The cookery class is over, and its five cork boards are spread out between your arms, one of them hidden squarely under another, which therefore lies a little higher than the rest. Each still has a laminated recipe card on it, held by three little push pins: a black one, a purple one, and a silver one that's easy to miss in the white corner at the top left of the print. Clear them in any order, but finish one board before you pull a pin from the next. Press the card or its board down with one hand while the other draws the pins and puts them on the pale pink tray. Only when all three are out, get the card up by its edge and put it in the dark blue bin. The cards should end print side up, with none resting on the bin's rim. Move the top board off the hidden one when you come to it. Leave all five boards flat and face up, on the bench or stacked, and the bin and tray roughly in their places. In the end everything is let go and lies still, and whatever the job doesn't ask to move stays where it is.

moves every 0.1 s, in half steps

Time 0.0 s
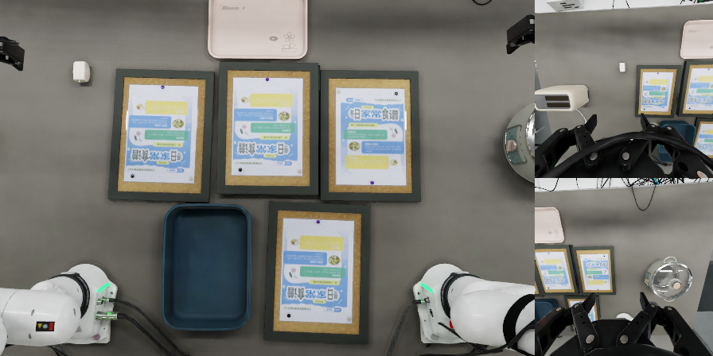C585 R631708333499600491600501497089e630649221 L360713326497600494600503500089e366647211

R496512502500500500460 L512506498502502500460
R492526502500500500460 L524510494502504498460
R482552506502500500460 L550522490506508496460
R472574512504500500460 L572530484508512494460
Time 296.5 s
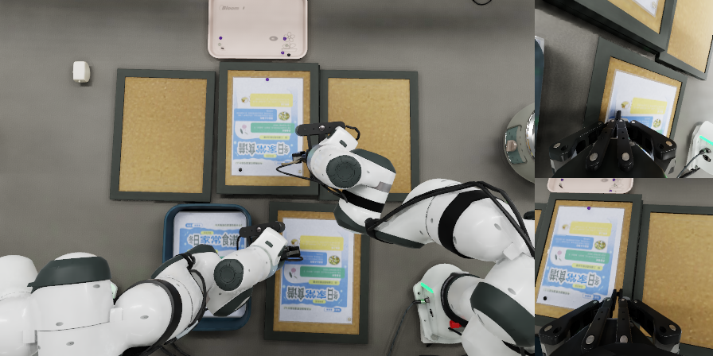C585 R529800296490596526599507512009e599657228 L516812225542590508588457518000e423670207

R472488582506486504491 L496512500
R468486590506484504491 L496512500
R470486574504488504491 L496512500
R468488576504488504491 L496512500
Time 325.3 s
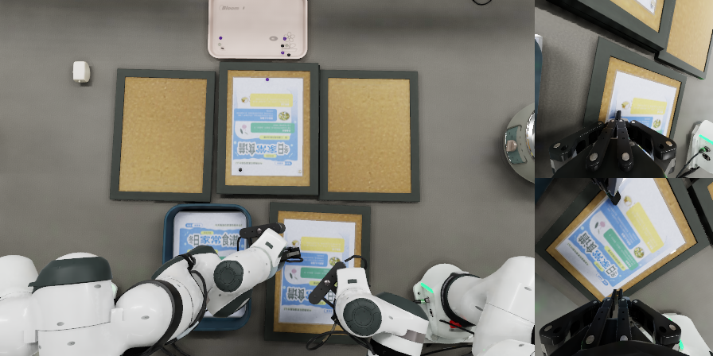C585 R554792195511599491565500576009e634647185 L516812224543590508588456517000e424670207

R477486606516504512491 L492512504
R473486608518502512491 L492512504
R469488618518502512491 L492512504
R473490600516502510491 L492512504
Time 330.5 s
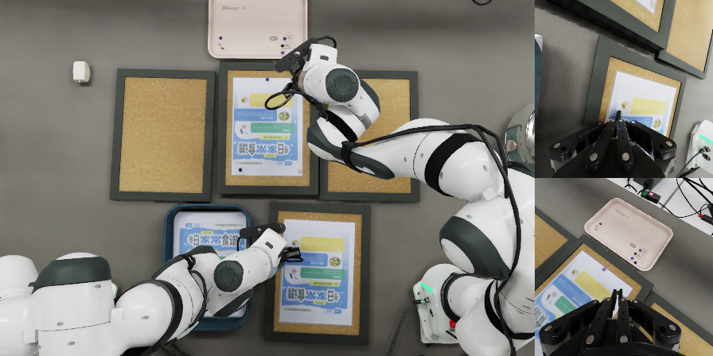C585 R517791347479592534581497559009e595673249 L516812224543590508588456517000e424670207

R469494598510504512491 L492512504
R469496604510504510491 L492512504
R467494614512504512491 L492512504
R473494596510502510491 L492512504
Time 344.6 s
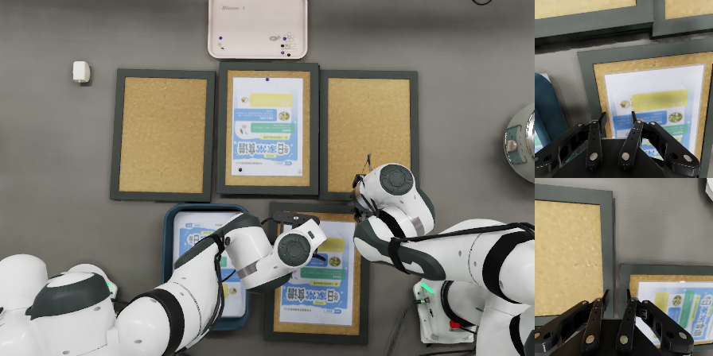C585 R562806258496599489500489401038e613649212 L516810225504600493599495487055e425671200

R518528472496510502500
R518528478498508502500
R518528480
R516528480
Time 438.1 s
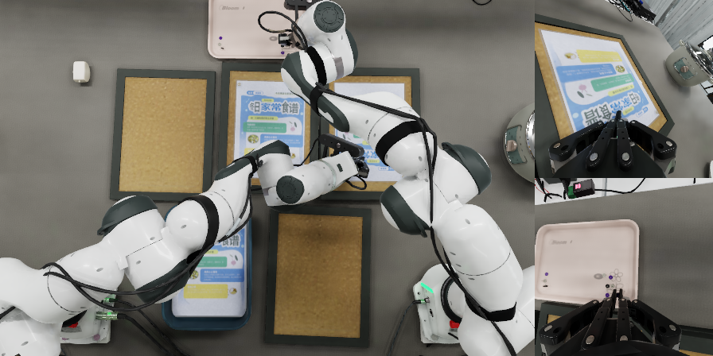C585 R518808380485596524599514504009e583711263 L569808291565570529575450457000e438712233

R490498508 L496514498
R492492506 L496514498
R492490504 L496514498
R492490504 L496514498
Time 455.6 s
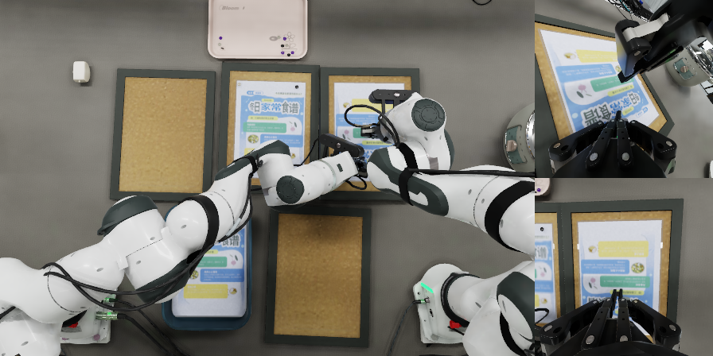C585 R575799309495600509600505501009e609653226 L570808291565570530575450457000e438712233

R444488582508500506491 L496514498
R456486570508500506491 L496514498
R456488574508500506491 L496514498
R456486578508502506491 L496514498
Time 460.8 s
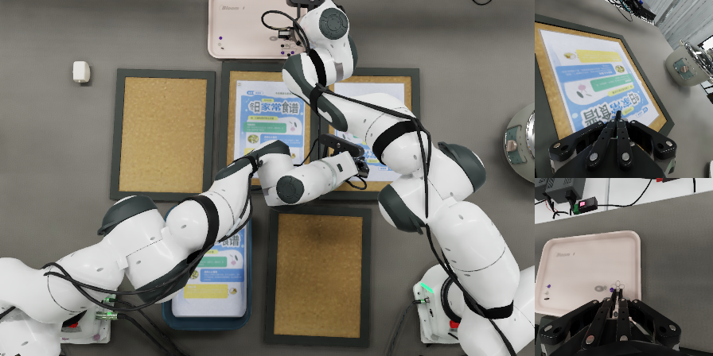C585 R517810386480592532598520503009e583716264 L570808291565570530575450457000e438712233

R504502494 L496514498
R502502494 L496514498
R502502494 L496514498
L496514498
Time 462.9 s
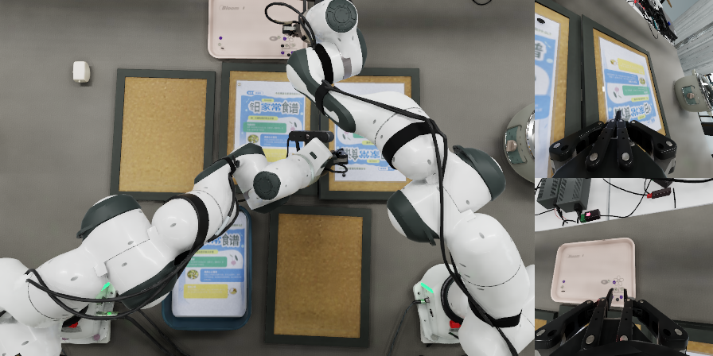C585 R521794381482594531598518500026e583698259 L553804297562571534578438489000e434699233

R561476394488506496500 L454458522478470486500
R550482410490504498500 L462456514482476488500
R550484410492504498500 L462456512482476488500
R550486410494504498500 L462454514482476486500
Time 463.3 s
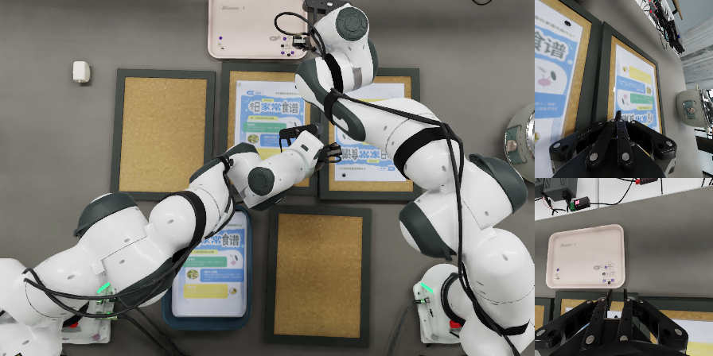C585 R529792369485596525599516497026e585686253 L549805302560571536575434503000e433698234

R555486406494504498500 L458456516480474486500
R544486420 L462456512484478488500
R544486416496504500500 L462458516482476488500
R546486414496504500500 L464458516482474486500
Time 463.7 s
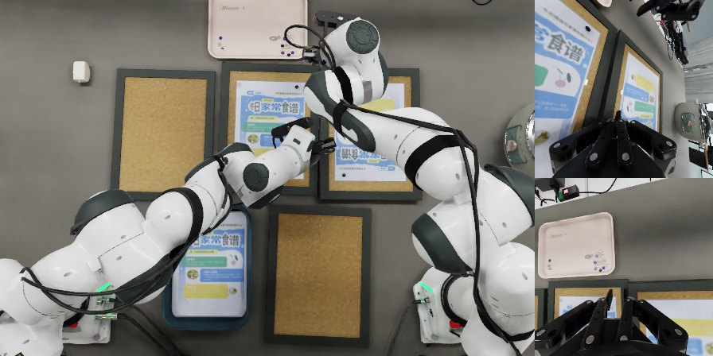C585 R535792360487597522599515494026e587678248 L545805305559572537572432515000e432697236

R551486406496504498500 L464458518480472486500
R540486422 L468458514484478488500
R542484418496502500500 L474464514484480488500
R542484416496504500500 L480468516486482488500
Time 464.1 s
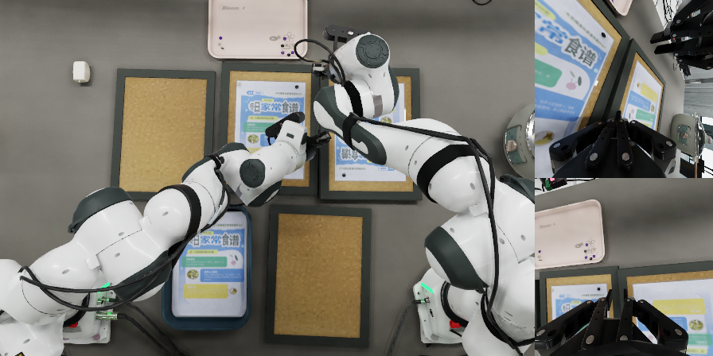C585 R542792348489598519599512490026e591670242 L542806309558572538566431529000e431697237

R550486410496504500500 L482472518484480488500
R540484424 L486472516488484490500
R540484420498502500500 L496478512490488492500
R540484416498502500500 L506482510494492492500
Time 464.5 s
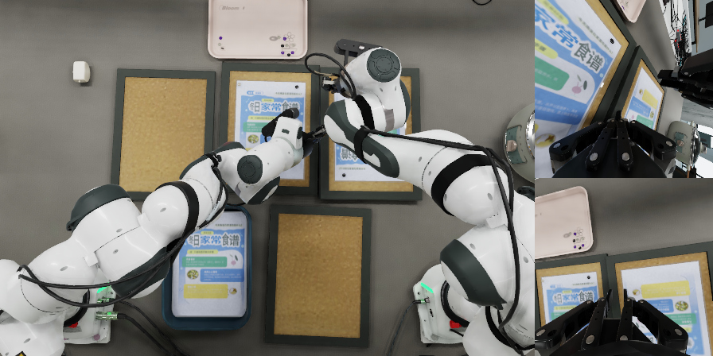C585 R549793338491598515599511487026e595664237 L540806311557572539562431536000e430697238

R544484410496504500500 L512486510494494494500
R534484426 L514484510496496494500
R534482422498502500500 L516480510496496494500
R534482418498502500500 L514474510496496494500
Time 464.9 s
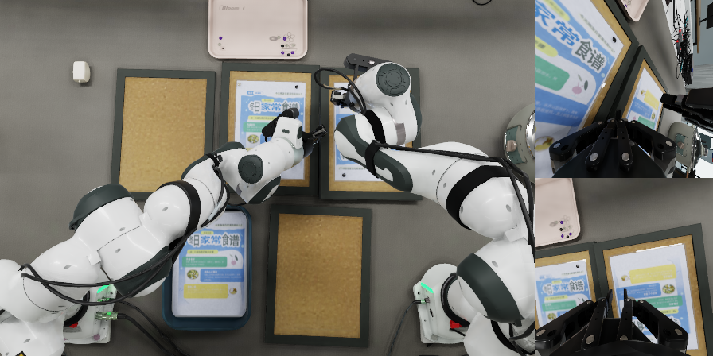C585 R556793327494599512598508484026e599659231 L541808312557572539562431537000e431699238

R536482408496502500500 L512474508496496494500
R526482422 L510474506496498494500
R522480418498502502500 L508474506496498494500
R520480414498502502500 L506476504
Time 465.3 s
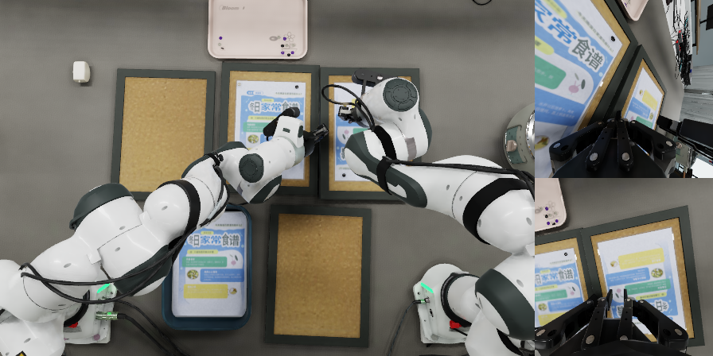C585 R561793316496600508598505482026e604655226 L542807312558572539560430539000e431699239

R521482404498504502500 L502480504
R512482420 L500486502
R498482416498502504500 L498490496
R484482414498502504500 L498494494
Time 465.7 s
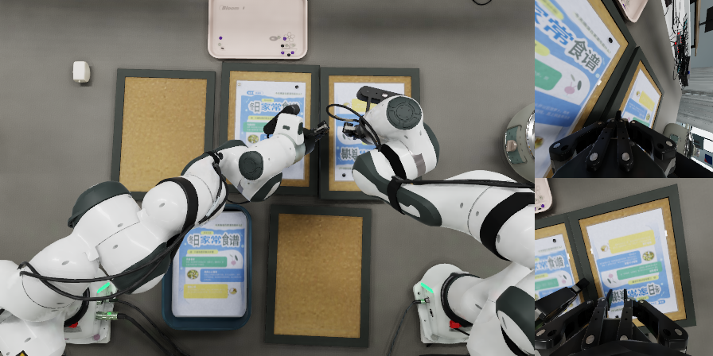C585 R564793304498600506598503478026e609652221 L542805313559571539559429540000e430699240

R477482406496502502500 L498494494
R478482422 L496498494
R472490420496502502500 L494500496
R470498422496502502500 L492502496
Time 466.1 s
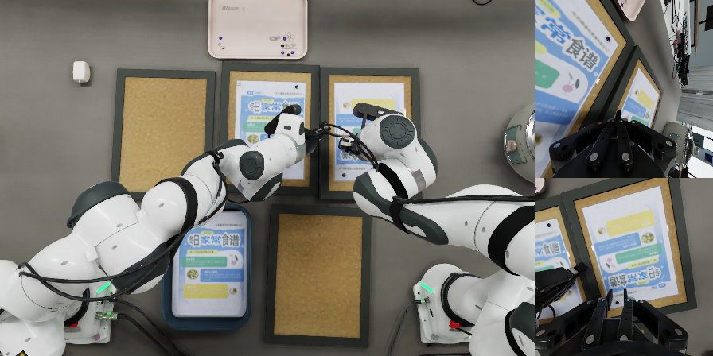C585 R561793293499600503597502476026e612650218 L543804313559571538559430539000e430699240

R468504422494502500500 L492502498
R468502432 L492502498
R474508448 L494500498
R480512462498500502500 L496498498
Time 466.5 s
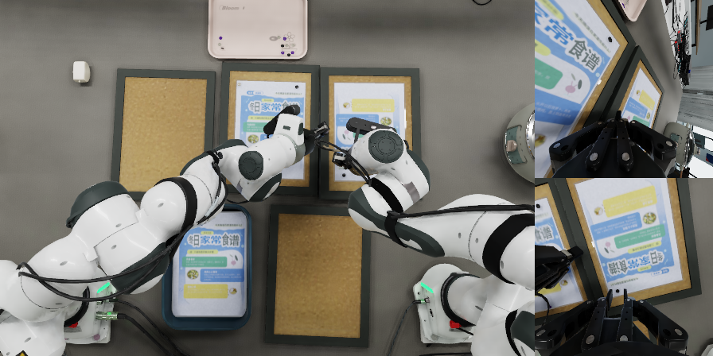C585 R558796284501600500597499474026e611650216 L542805313559571538560430539000e430698240

R484516474
R484518482
R480518486
R478520492
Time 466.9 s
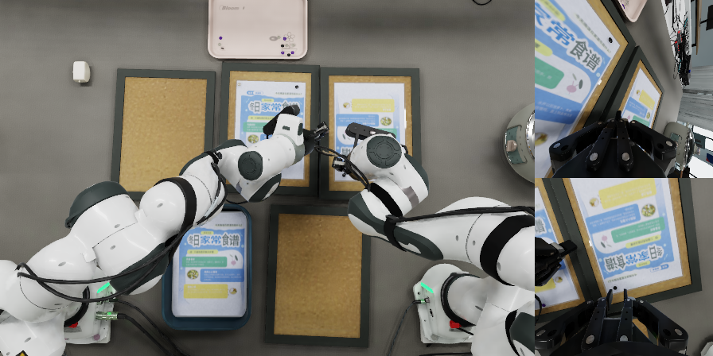C585 R558798281502600499597498474026e611650216 L542804313559572538560430539000e429698240

R478522494
R478524496
R478526498
R478522498
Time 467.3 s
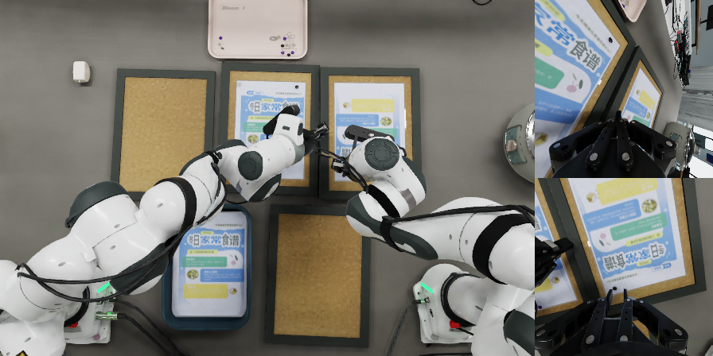C585 R558801280502600500596498473026e608651217 L542804312559572538560430540000e429698240

R480516500
R480508500
R480504502500498506500
R478502502500498506500
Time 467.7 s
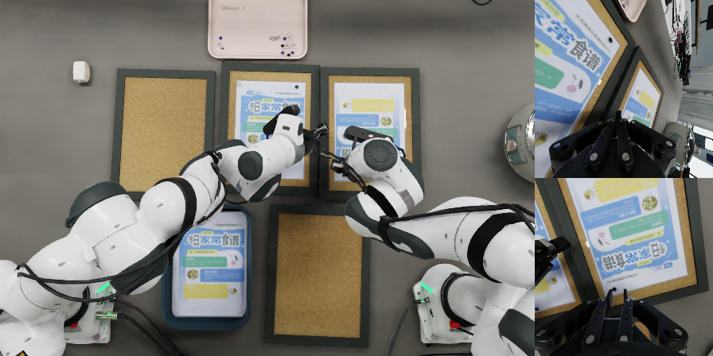C585 R558802280502600499596498473026e607651217 L542804312559572538560430540000e429698240

R480502502500498506500
R482502504502496504500
R490502506
R496502506
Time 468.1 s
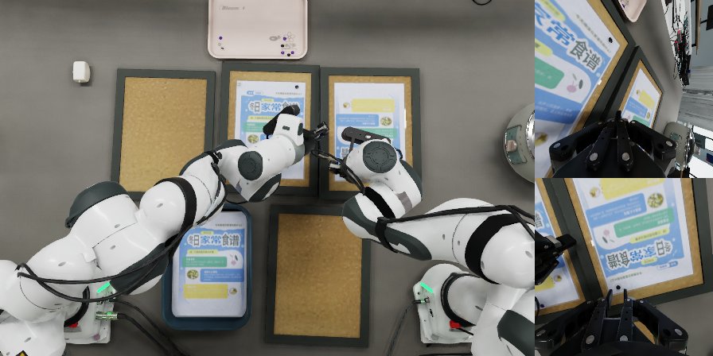C585 R556802279500600500597500474026e607651217 L542804312559572538560430540000e429698240

R500502506
R500500506
hold
hold
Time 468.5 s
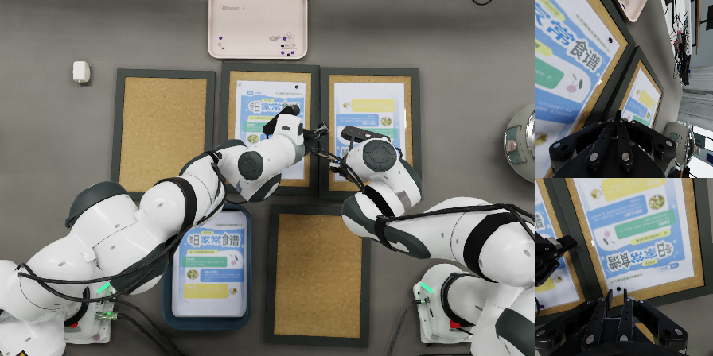C585 R556802280500600500597500474026e606651218 L542804313559571538560430539000e429698240

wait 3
R502502498 L500504502
R502506498 L500504502
R502510498 L500506502
R502514498 L500508502
R500516500 L498508502
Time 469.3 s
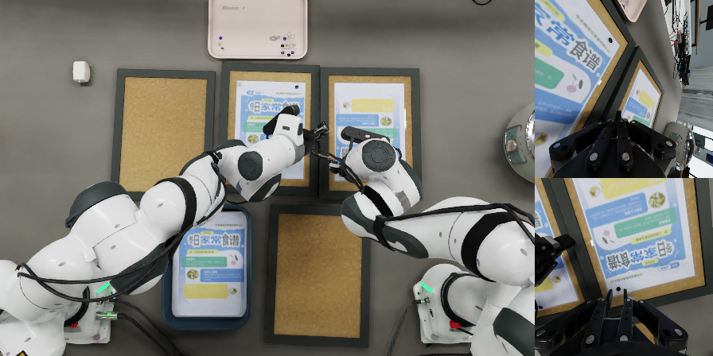C585 R556803280500600500597500474026e605652218 L542804313559571538560430539000e429698240

R500518500 L498510502
R500518502 L498510502
R500518502 L498512504
R500516504 L498512504
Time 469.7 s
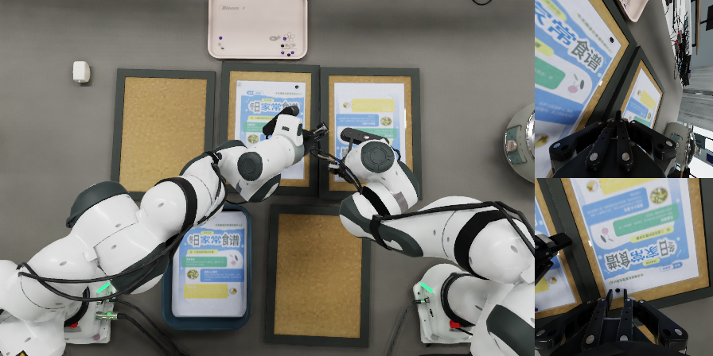C585 R556806280500600500597500474026e603653219 L541805312559571538560430539000e430698240

R500514504 L498512504
R498508504 L500512504
R498504504 L500512504
L500512506
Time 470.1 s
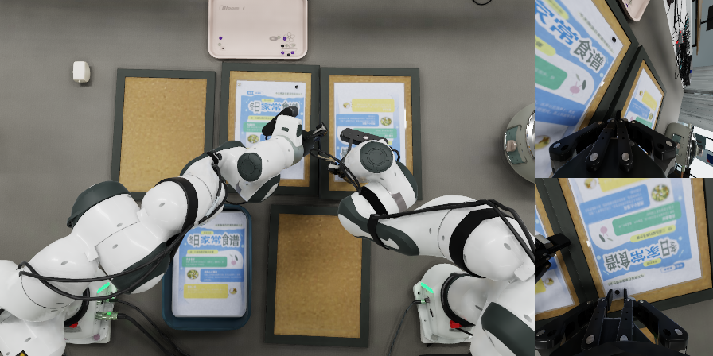C585 R556807280500600500597500474026e602653220 L541807312558572538560430540000e430699240

L502510506
L502510506
L504508506
L504508506
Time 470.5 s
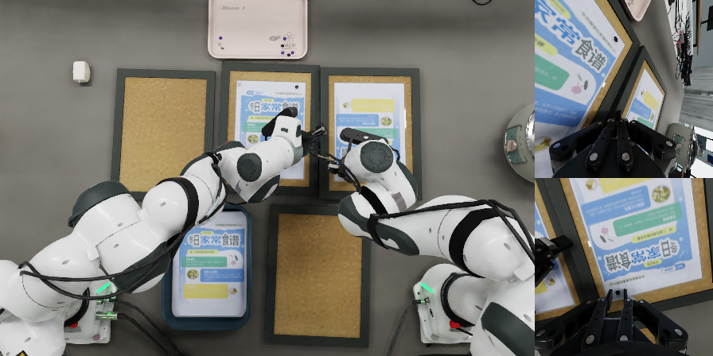C585 R556807280500600500597500474026e602653220 L541808312558572538560430540000e430699240

L504506506
L504508506
L504508506
L504508506
L504508506
L504508506
L504508506
L504508506
L504508504
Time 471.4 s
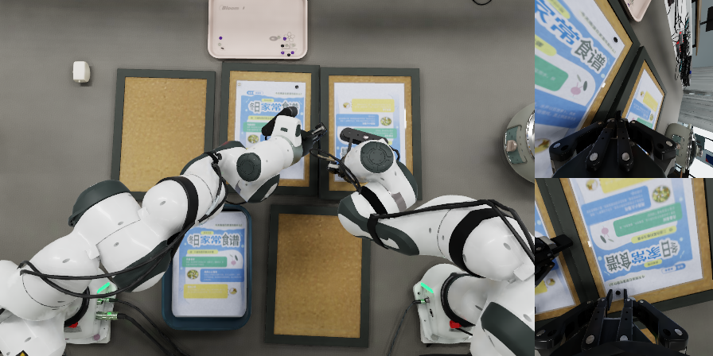C585 R556807280500600500597500474026e602653220 L541808313559571539559430540000e430700241

L504508502
L502508500
L500508498
L500508496
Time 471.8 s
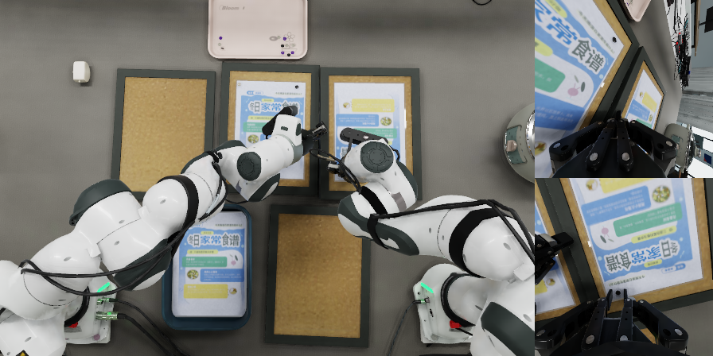C585 R556807280500600500597500474026e602653220 L541808314559570539558429540000e430701241

L498508496
L498508496
L498508496
L498508496
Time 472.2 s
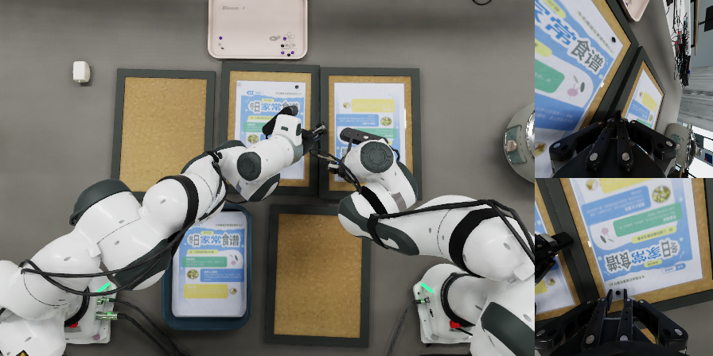C585 R556807280500600500597500474026e602653220 L541808314559570539559429539000e430701241

L498508496
L498506496
R500502498 L498506496
R500504498 L498508496
R500504498 L498508496
R502504500 L498510496
R502504500 L498512496
R502506500 L498514496
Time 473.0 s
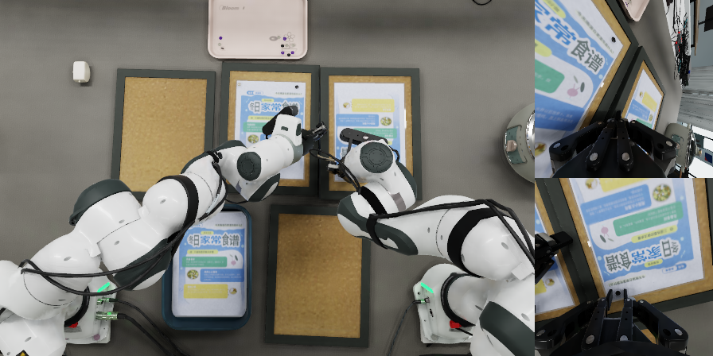C585 R556808280500600500597500474026e601654220 L541808314559570539559429539000e430701241

R500506500 L498516496
R500506500 L498516496
R500508500 L498516496
R500506500 L498516496
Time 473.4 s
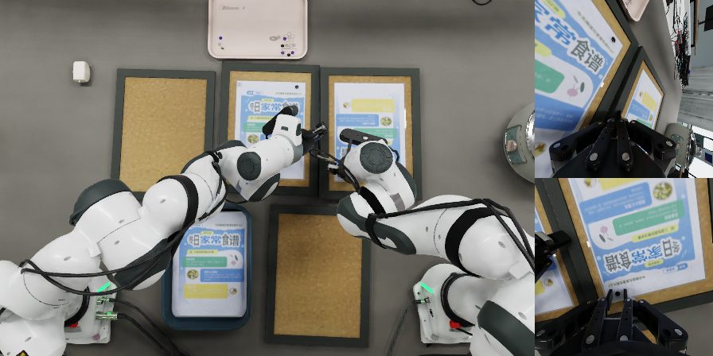C585 R556809280500600500597500474026e601654220 L542808314559570539559429539000e430701241

R500506500 L498516496
R500504500 L498516496
R500504502 L498516496
R500506500 L498516496
R500506500 L498516496
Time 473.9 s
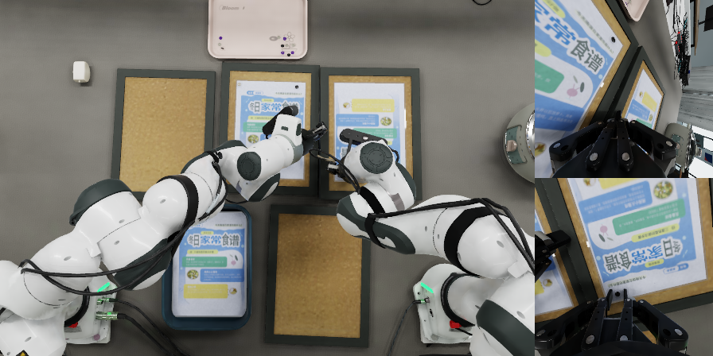C585 R556809280500600500597500474026e601654220 L542808314559570539559429539000e430701241

R500506500 L498516496
R500506500 L498516496
R500506500 L498516496
R500506500 L498516496
R500506500 L498516496
R500506500 L498516496
R500506500500500498474 L498516496
R500506500500500498474 L498516496
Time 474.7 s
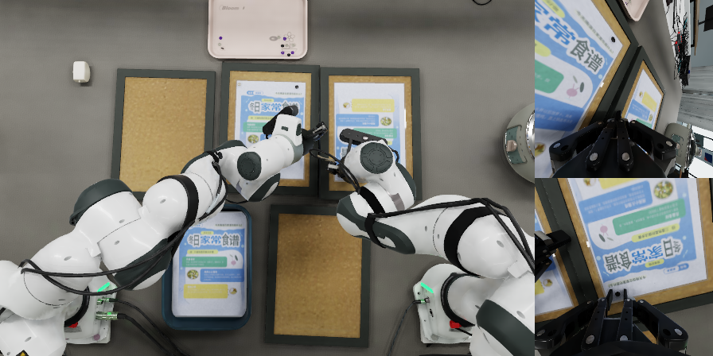C585 R556809280499600500597501474017e601654220 L542808314559570539559429539000e430701241

R502506500500500498475 L498516496
R502506500498500498492 L498516496
R502506500498500498492 L496516496
R502506498498500498492 L496516496
R502506498 L496516496
R502506500 L496516496
R502506500 L496516496
R502506500 L496516496
R502506498 L496516496
R502506498 L496516496
R502506500 L496516496
R502506500 L496516496
R502506498 L496516496
R502506498 L496516496
R502506500 L496516496
R502506500 L496516496
R502506498 L496516496
R502506500 L496516496
R502506500 L496516496
R502506500 L496516496
R502506498 L496516496
R502496500 L496516496
R502484500 L496516494
R502466500 L496516496
R502450500 L496516496
R502432504 L496516496
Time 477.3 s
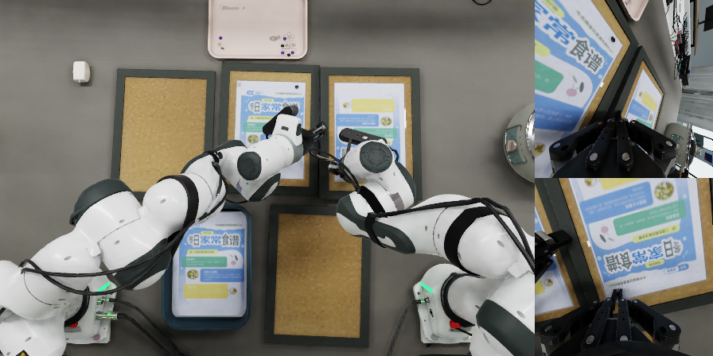C585 R555809280500600500597500475009e601654220 L542808314559570539559429539000e430701241

R502416508500500500492 L496516496
R504398534504500502492 L496516496
R510386552508498504492 L496516494
R514404570508498504492 L496516496
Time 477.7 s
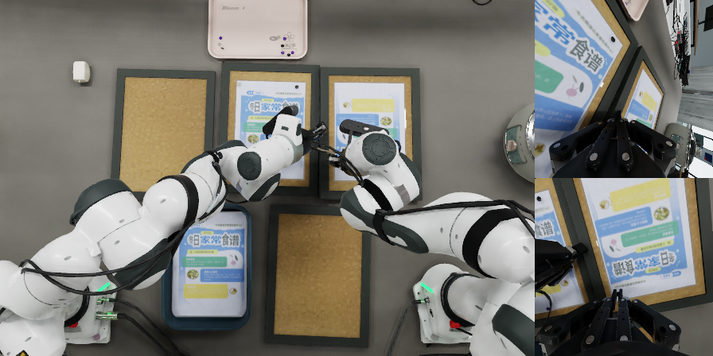C585 R554799286498600502597502477009e606652219 L542808314559570539559429539000e430701241

R518426582508498504492 L496516496
R520448588508496504492 L496516496
R520464566506494500492 L496516494
R508476570504494500492 L496516496
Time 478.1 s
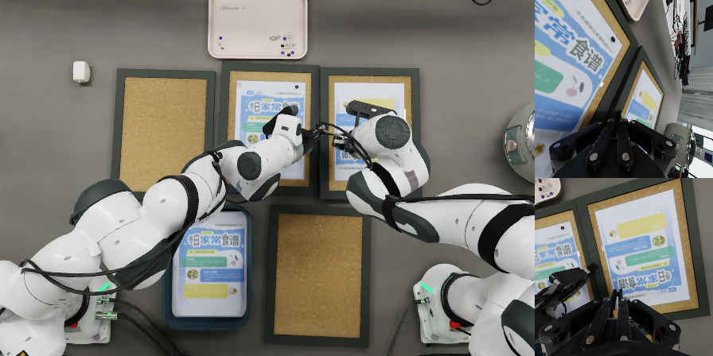C585 R556793298495600507598506479009e608651219 L542808314560570539559429539000e430701241

R494484578506494500492 L496516496
R484488592506496502492 L496516496
R486492578506498500492 L496516496
R480492582506496500492 L496516496
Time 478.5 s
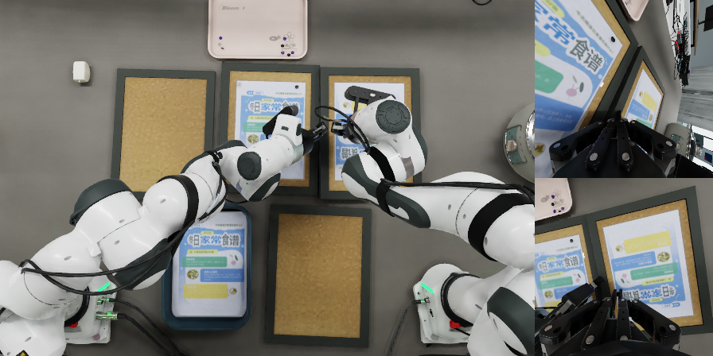C585 R555792308494599510598508482009e605653223 L542808314560570539559429539000e430701241

R472492586508496502492 L496516496
R463488596508494504492 L496516496
R472488578508496504492 L496516494
R470488580508496502492 L496516494
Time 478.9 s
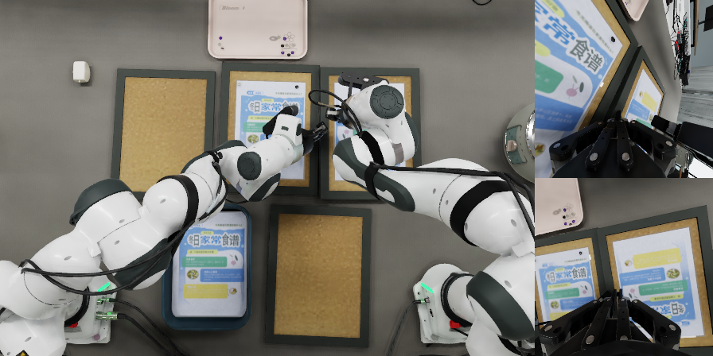C585 R551793319492599514598510485009e599657228 L542808314560570539559429539000e430701241

R466486584508496502492 L496516496
R459484594508496504492 L496516496
R466482578506496504492 L496516494
R466484582508496504492 L496516494
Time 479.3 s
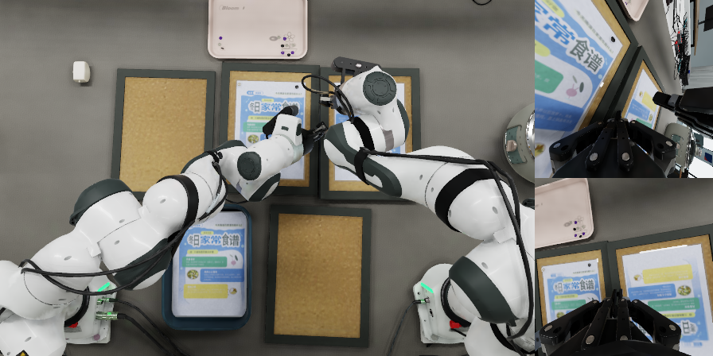C585 R546794330491598517598512487009e595662233 L542808314560570539559429539000e430701241

R464484584508496504492 L496516494
R457482594510496504492 L496516496
R466480578508496504492 L496516496
R464480582508496504492 L496516496
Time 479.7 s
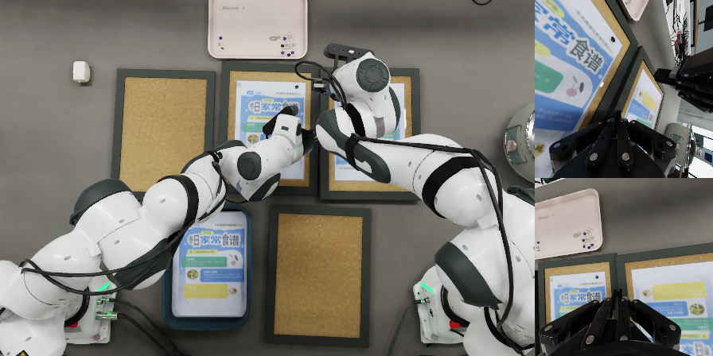C585 R541794340489597521599514490009e592667238 L542808314560570539559429539000e430701241

R462480588508496504492 L496516496
R457476598510494504492 L496516496
R466476580508496504492 L496516496
R464478582506496502492 L496516494
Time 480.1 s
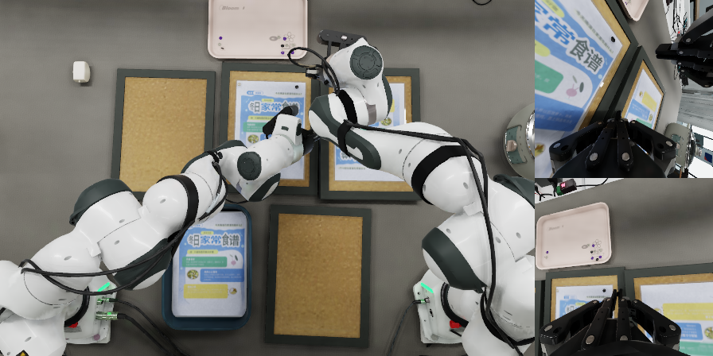C585 R536794351486596525598516492009e589673243 L542808314560570539559429539000e430701241

R462478586506496502492 L496516494
R455476596508494504492 L496516496
R464476578506494504492 L496516496
R464478582506494502492 L496516496
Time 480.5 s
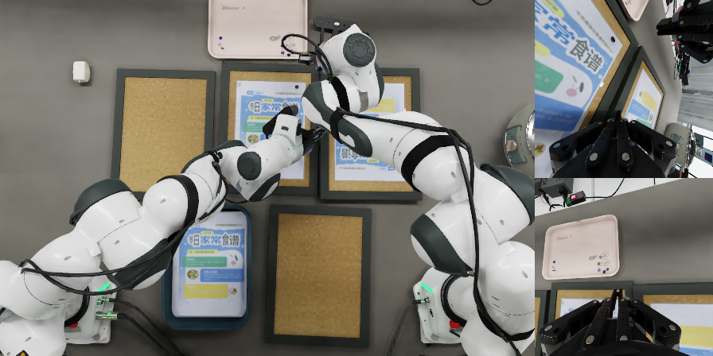C585 R531795360484595528598518495009e587679248 L542808314560570539559429539000e430701241

R462478584506494502492 L496516496
R455476594508494502492 L496516494
R464474578506496502492 L496516494
R462482582506494502492 L496516494
